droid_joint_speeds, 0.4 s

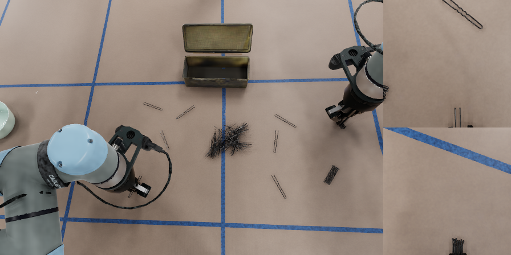R joints 39 -70 91 -72 116 42, 470 -311 13, 0 0 -100, 32 -95 0, 11. L joints -19 -106 -107 -101 -103 -51, 288 220 13, 0 0 -100, -42 -91 0, 20. Camera 160 -4 706, 38 11 -92, 3 -99 -10

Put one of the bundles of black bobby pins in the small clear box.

[0.01, -0.01, 0.03, -0.04, 0.00, -0.01, 1.00, 0.00, 0.00, 0.00, 0.00, 0.00, 0.00, 0.76]
